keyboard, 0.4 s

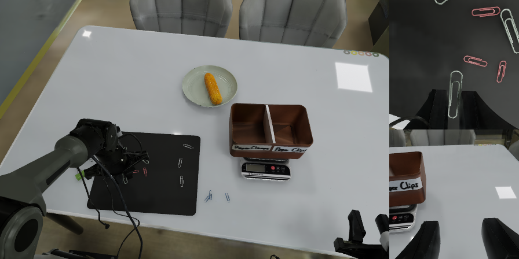R 352 556 128, 16 32 93, 99 -3 -16, 36. L -192 680 273, 2 100 -1, 95 -2 32, 8. Camera 733, 0 85 53, 100 0 0

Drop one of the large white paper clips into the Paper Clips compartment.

L> d3 r1 w1 x5
